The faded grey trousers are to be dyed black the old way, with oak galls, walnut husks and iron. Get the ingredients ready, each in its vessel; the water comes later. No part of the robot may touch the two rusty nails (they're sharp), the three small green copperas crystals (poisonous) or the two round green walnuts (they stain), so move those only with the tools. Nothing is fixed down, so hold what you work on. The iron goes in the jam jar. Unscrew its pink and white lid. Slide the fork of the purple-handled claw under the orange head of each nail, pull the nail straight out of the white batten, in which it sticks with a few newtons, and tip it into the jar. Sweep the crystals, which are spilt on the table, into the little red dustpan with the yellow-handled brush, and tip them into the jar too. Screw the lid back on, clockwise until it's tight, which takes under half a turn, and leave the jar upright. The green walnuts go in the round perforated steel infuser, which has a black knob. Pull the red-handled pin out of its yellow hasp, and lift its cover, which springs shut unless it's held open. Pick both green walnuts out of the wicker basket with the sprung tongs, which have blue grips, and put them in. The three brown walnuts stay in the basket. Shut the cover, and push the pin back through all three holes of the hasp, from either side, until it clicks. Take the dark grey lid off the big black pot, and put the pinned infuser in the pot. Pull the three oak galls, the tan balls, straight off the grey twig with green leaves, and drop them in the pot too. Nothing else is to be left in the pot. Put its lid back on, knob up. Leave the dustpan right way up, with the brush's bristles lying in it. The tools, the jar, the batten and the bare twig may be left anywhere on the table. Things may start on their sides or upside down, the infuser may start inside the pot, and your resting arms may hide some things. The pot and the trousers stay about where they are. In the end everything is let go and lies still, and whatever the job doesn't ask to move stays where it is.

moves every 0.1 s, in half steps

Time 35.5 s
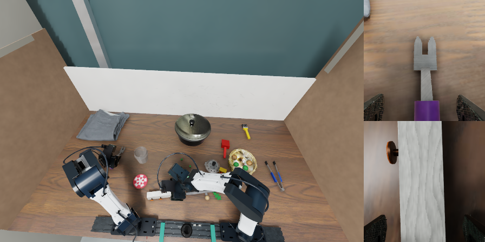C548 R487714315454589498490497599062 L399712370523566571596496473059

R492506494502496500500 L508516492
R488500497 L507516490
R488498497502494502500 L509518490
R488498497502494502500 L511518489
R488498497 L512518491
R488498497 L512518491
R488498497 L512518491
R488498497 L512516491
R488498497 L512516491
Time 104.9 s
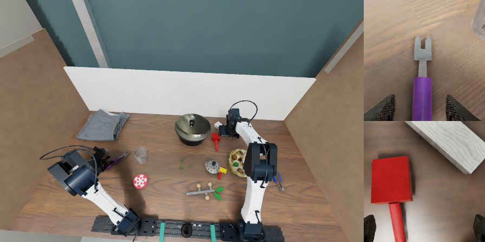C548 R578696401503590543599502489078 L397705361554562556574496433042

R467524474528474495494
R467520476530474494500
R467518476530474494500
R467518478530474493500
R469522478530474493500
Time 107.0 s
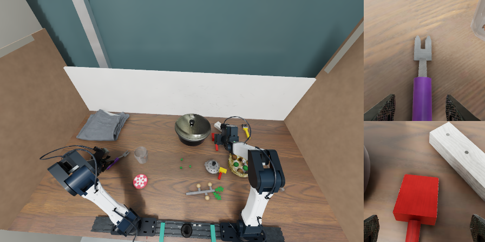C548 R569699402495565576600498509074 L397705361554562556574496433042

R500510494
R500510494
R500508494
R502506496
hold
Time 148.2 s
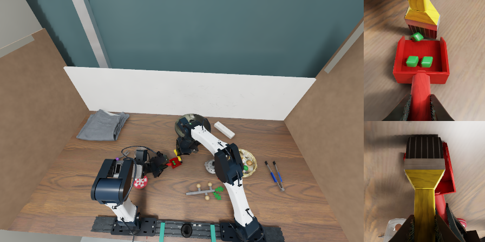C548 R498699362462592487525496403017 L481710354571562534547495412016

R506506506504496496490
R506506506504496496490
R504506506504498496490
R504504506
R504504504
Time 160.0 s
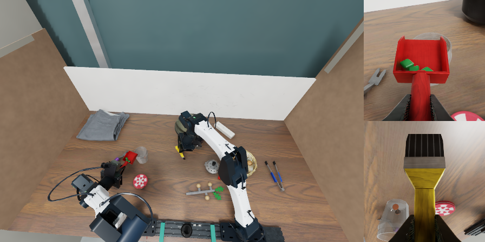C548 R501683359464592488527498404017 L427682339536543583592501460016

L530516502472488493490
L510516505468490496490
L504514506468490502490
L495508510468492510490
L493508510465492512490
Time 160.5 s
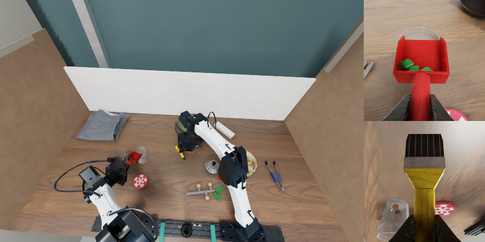C548 R501683359464592488527498404017 L432682340535555576592494462016

L493508512459492514490
L491506514457490518490
L489506515455490520490
L485506515455488520490
L483504515457488522490
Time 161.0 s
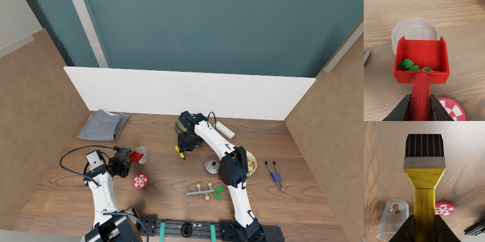C548 R501683359464592488527498404017 L434679344531575559592493462016

L483502517459488522490
L485498517459488524490
L485498517459490524490
L485496517459490526490
L483496519461490526490
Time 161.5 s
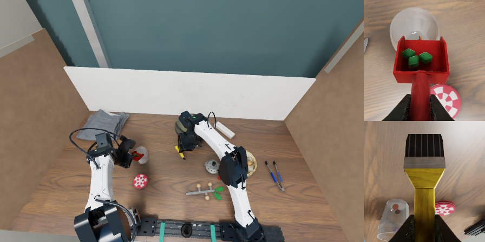C548 R501683359464592488527498404017 L435676347523590538593492463016

L483496521463490528490
L483494521463490528490
L487500517477494517490
L487504517490496508490
L488508507494498506490
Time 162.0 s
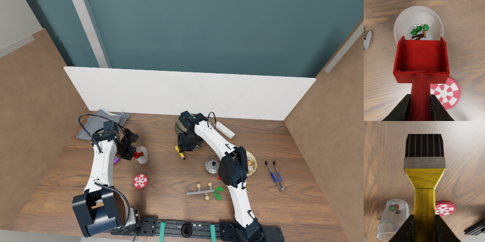C548 R501683359464592488527498404017 L436673351516595526593494464016

L492510504494498506490
L492512502494498504490
L492512500494498504490
L492512500494498504490
L494512502494498504490
L494510500494498506490
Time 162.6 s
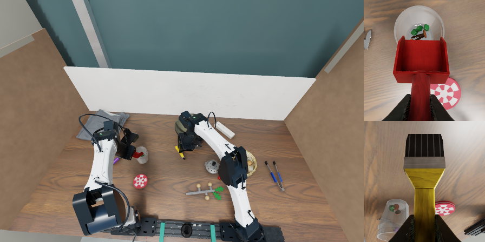C548 R501683359464592488527498404017 L435674351516596524593493465016

L492506500496498506490
L496502500
hold
hold
hold
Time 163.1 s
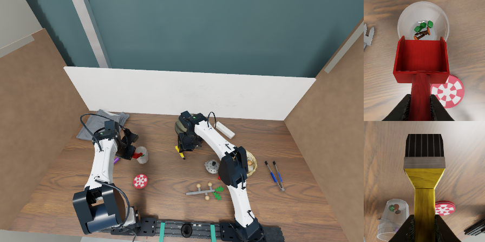C548 R501683359464592488527498404017 L434674351513596523594495466016

hold
hold
R500500498506486504490 L502474498506504496490
R500498496512470509490 L504448496510506494490
R503500490517456511490 L519456487515516485490
R505496486521450515490 L535476480519524479490
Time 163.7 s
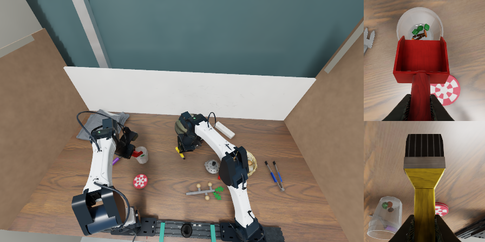C548 R501684358463592488539504408017 L436669351516595526593494462016

R507494486521446517490 L549490470521534475490
R507492484521444517490 L560500461523540471490
R507494486523444517490 L562502459525542471490
R509496488523444517490 L564500459526544469490
R511496489523446517490 L564498461526544469490
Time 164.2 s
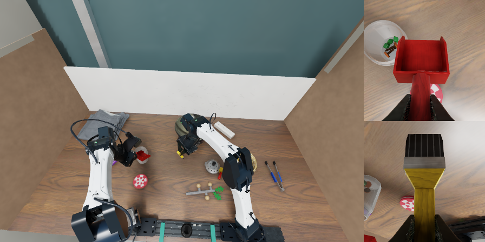C548 R502683355460591486566518427017 L445668344536588531581488443016

R512496491523446519490 L564496463528546469490
R512496491523448519490 L566496461528544469490
R512496491523448519490 L566494461530544468490
R511494489525448519490 L566492461530544468490
R511494489525448519490 L564490461532542466490
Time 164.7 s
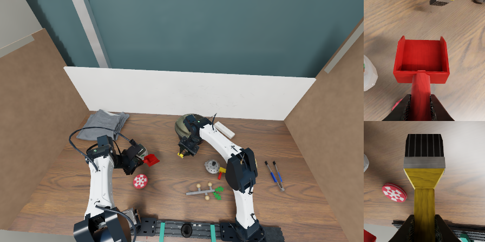C548 R503684354456589485583533455017 L455668337556577531562486423016

R511494489527448521490 L562508463532542466490
R510496492527448521490 L560526467534542466490
R510496492523454519490 L555548469529536471490
R508496492521458517490 L545560476525530475490
R508496494519462517490 L541570476519524479490
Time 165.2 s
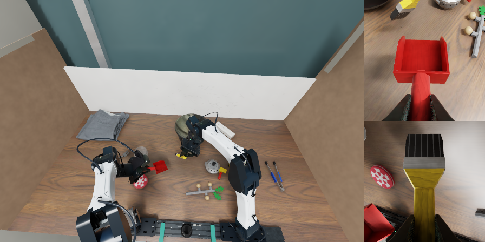C548 R504684352453587484588545485017 L463678332572565526541490409016

R508494496515472513490 L533550478513518481490
R508494496515474513490 L531550478511514481490
R508494496517472515490 L529560481513514483490
R508496494517470515490 L533574474509514482490
R508496494519468517490 L533576470509514482490
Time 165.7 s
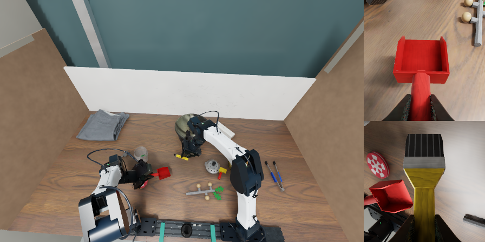C548 R505683351451586484586550504017 L466692330576561523533495406016

R508496492521466517490 L533576470509514480490
R508494492519468517490 L533564470507514482490
R508494492521464519490 L527560473503510484490
R510494492525460521490 L521560477501504490490
R509496490527456521490 L517546477498500490490
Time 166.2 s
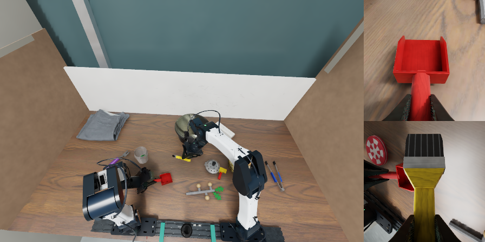C548 R506683350448584484579554529017 L468708329578558521527498404016

R509494490529454523490 L517530473491498488490
R507494490531452522490 L515520477493498488490
R507494488531452522490 L515518479496498490490
R507496488531452524490 L511508483496498490490
R507496488531452524490 L507504488496500494490
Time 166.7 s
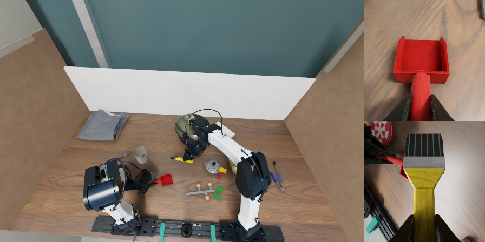C548 R507683348445581483561554559017 L468711329580556521528496404016

R509494488531454524490 L507504486
R507494488533454524490 L505504488
R507496488533454526490 L505504488
R507498488533454526490 L505504488
R507510488533454524490 L505504488
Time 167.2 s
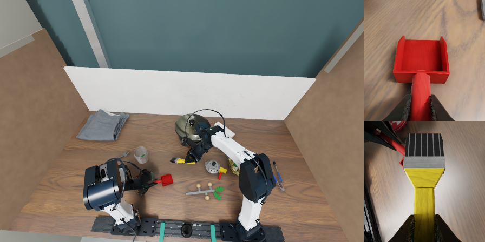C548 R508683346440578483535545582017 L468711329580556521528496404016

R507516486535456524490 L505504488
R507526486535456524490 L505504488
R507532484533456524490 L505504488
R507552484529458525490 L503504488
R509568482525458523490 L503504490
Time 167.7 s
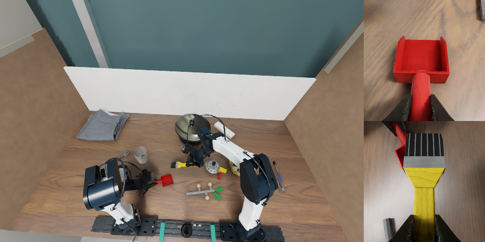C548 R509690345436575484507527596017 L469711329581555521527496404016

R509554482515470517490 L502504492
R507556482517468517490 L502504494
R507566482519466519490 L500504496
R503580474521462521490 L498502498
R498584466521458521490 L498502498
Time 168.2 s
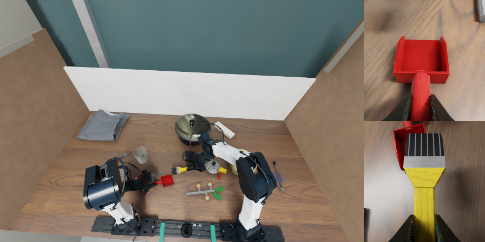C548 R509700343433572484485508598017 L469711328581555521527496404016

R496562468513468515490 L498502498
R484548467505478512490
R473538471501486510490
R470540465494490506490
R474542463488494505490
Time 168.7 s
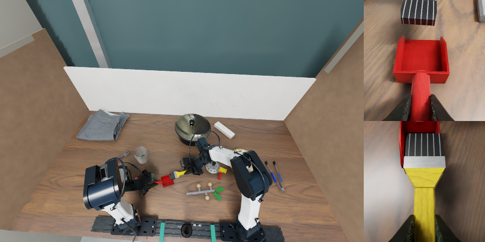C548 R505706340432571483472496596017 L469711328581555521527496404016

R478534469488498505490
R483524475488500503490
R485518477488500503490
R485516479490500502490
R483516481490502502490
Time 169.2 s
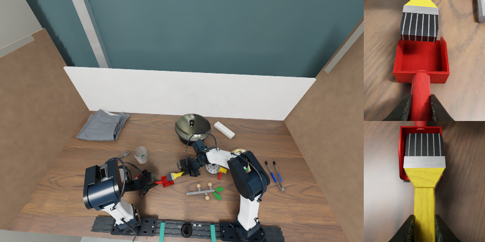C548 R501707339431570483471494595017 L469711328581555520527495404016

R485516481490502502490
R491516480490502502490
R499516482490502501490
R501516484490502501490
R501514486490500501490
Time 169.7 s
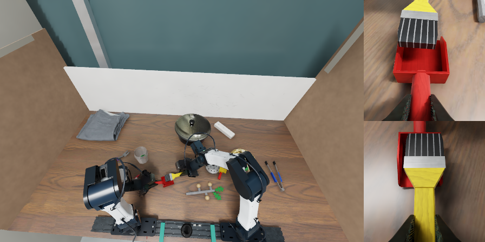C548 R499707339430570484472494596017 L469711328581555520527495404016

R501514486490500501490
R501514486492500500490
R501514486492500500490
R501512488492500500490
R500508492494500502490
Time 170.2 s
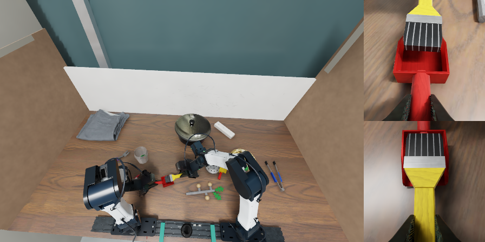C548 R499709337430569482472497596017 L469711328581555520527495404016

R500504494
hold
hold
hold
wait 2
R500502508
